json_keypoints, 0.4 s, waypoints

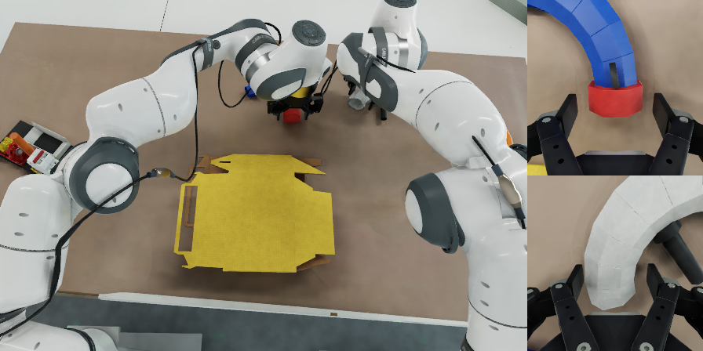R 715 -241 23, -1 0 -100, -66 -75 1, 70. L 638 -47 29, 10 2 -100, 11 -99 -1, 74. Camera 8 1 965, 43 2 -90, 7 -100 2
{"right": {"points": [716.3, -240.8, 143.2, 745.0, -207.2, 23.0, 685.5, -274.4, 23.4]}, "left": {"points": [626.6, -49.1, 148.3, 643.1, -93.4, 28.4, 633.0, 0.1, 29.4]}}

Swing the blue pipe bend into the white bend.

{"right": {"points": [720.1, -239.3, 143.6, 749.6, -206.5, 23.2, 689.0, -273.4, 24.0]}, "left": {"points": [628.2, -48.8, 145.1, 645.7, -93.3, 25.4, 636.4, 0.3, 26.2]}}
